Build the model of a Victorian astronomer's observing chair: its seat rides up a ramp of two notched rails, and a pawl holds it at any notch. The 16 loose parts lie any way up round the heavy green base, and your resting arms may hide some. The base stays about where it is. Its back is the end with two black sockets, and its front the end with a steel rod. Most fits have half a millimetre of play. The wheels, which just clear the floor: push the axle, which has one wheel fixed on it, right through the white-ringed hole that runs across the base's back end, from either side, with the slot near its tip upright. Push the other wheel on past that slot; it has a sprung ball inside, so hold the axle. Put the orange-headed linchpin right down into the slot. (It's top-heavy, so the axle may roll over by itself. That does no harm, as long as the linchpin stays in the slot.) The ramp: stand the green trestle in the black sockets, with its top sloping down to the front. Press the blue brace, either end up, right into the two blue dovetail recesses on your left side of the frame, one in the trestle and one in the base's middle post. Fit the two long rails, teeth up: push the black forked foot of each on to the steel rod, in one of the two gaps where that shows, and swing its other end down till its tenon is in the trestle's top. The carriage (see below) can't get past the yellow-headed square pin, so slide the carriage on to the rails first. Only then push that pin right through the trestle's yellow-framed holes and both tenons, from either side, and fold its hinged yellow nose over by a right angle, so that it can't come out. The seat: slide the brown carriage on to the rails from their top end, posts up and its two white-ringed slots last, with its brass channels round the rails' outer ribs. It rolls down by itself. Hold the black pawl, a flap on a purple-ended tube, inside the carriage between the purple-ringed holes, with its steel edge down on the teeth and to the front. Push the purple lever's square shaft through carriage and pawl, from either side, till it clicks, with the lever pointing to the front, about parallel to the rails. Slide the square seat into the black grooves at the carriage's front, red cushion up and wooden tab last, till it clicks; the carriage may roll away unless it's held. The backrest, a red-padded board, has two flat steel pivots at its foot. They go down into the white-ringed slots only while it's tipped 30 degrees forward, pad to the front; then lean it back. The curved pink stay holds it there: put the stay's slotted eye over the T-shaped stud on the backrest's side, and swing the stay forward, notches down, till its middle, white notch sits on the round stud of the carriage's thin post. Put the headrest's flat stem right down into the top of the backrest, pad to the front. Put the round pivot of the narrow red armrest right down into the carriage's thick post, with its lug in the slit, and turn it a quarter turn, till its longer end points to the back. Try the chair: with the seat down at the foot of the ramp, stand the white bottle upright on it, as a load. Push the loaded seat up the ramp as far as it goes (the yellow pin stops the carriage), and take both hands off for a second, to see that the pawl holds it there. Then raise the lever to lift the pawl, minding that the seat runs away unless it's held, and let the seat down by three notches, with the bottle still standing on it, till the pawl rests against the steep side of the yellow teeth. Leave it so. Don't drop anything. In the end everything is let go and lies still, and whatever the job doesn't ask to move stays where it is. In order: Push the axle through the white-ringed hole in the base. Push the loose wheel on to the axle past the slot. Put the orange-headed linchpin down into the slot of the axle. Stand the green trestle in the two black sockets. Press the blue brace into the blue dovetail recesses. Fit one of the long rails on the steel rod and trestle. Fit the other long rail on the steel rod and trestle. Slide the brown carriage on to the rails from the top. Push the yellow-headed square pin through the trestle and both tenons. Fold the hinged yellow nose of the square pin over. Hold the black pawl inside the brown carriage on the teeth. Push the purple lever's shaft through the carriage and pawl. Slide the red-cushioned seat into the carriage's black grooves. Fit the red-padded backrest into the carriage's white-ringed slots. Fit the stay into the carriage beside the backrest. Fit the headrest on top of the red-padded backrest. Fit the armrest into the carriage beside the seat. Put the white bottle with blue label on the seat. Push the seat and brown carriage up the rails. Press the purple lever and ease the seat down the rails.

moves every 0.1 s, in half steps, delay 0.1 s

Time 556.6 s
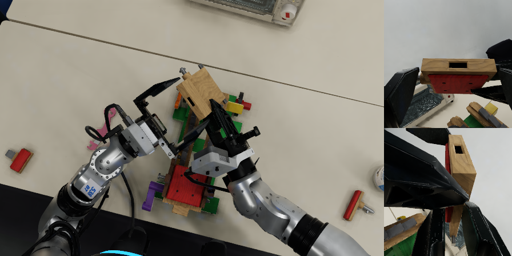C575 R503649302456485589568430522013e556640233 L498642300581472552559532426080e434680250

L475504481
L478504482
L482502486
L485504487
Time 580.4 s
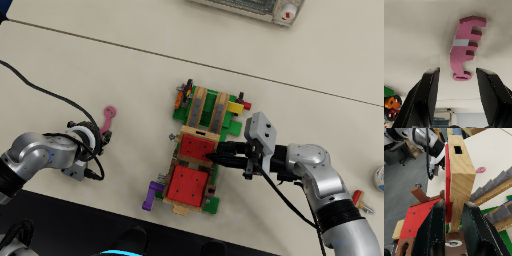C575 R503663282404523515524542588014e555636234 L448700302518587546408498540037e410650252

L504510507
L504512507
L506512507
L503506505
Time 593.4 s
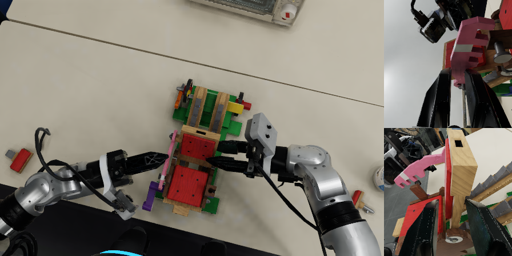C575 R504663282404524515524543587025e556637233 L488659279597495525503600509013e408664241

R498496502 L498504502
R498496502
hold
hold
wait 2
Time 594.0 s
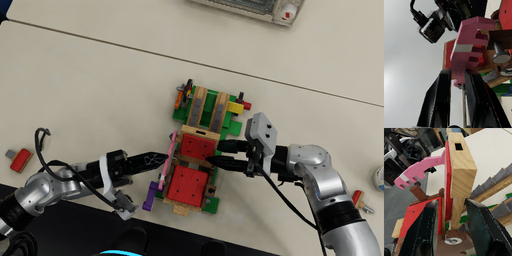C575 R503663282404523515524542588025e556637233 L488659279596495526503600509013e408664240

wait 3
L500502500505502497490
L500502498511504493490
L500502498515504495490
L500504498518502496490
L500504500518502496490
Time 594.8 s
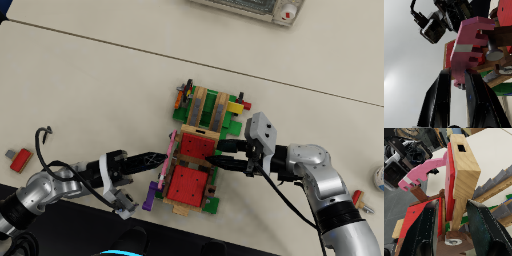C575 R503663282404523515524542588025e555637233 L487660279597490524506598517013e409666240

L502504500517500494490
L502504500518500496490
L500504502516500496490
L498508502510500500490
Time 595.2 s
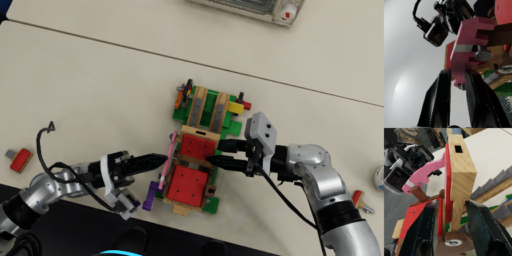C575 R503663282404523515524542588025e555637233 L487661279596485522509596526013e410668240

L500512502503498503490
L500510502
L502508502
L500506502
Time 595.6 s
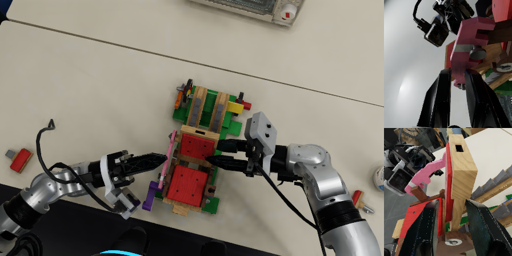C575 R503663282404523515524542588025e555637233 L487661279596484522510595528013e410668240

L500506502
L500506502
L500506502
L500506502
L500506502
L500506502
L500506502
L500506502
L500502500500500500490
L500496500
L500496500500500498514
L500498500500500498512
L500496498502500498508
L500490498
L502492498
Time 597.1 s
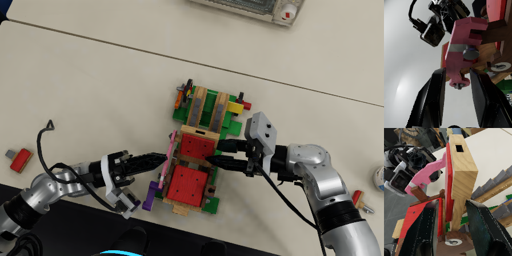C575 R503663282404523515524542588025e555637233 L487662279596486523507596528024e410668240

L502490498
L502490498
L500490498
L500490498
L500490498
L500490498
L500490498
L500492498
L500492498
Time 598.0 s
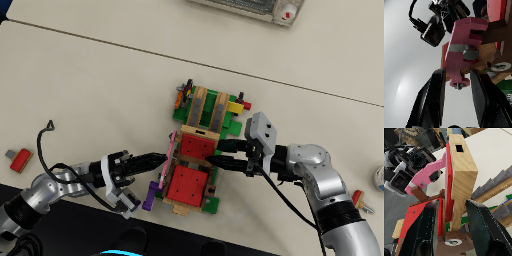C575 R503663282404523515524542588025e555637233 L487662279596485523508596528024e410668240

L500494498
L500494498
L500494498
L502496498
L502496498
L502496498
L502496498
L502496498
L502496498
hold
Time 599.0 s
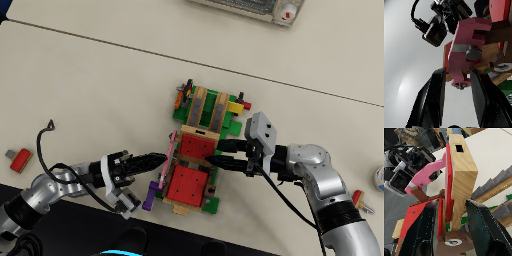C575 R503663282404523515524542588025e555637233 L487662279596485522509596528024e410668239

hold
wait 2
R514496497 L472508512499494504500
R526490496 L446518524496488509500
R530490497 L443520527496486509500
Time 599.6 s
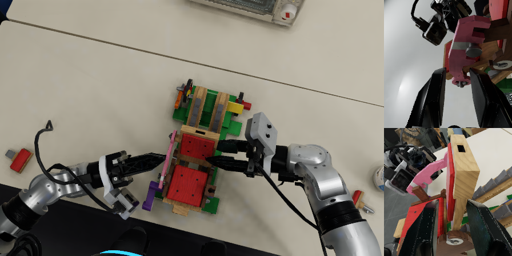C575 R505662282404523514523542588025e556637232 L483664280596488525505596528024e409667239

R536494496 L462514548494480510500
R541496493 L478518566493474514500
R536500494498502500500 L485516561493476514500
R528498489497502505500 L483524563489474515540
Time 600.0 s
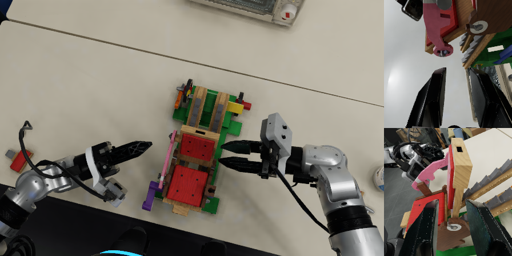C575 R510660281404522515523542588025e557636231 L479666289593496537494597525024e408664239

R525494482496502511500 L483528569486470518540
R519494485496502511500 L484520557489476513530
R523490485498504511540 L480524558487474515511
R531488481498508511540 L474528565484470518500
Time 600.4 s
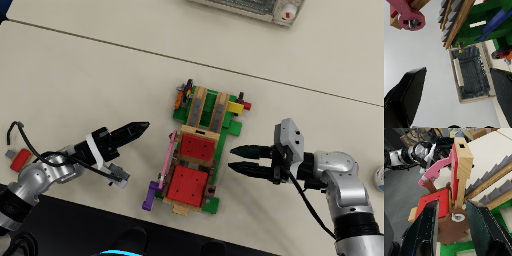C575 R514659279403517515521544587040e558636228 L476671299586507550482597517068e409665241

R542488478498512511540 L466530575482464520500
R542486476498514511523e511504459 L459534573480464521500
R544488478497516507510e509502459 L454534568478464519500
R545486480499516504500 L451532564478462519500
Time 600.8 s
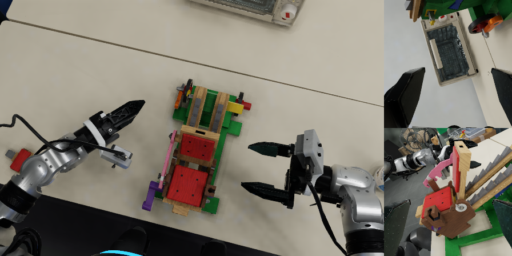C575 R522657275404511525527547584081e559635222 L471676311572524565467594502068e411665245

R543484482500514500500 L447530557478462519500
R543490480498516500500 L444528554478462519500
R545494480498518500500 L439526547477464517500
R544496478496518501500 L436524543477462515500
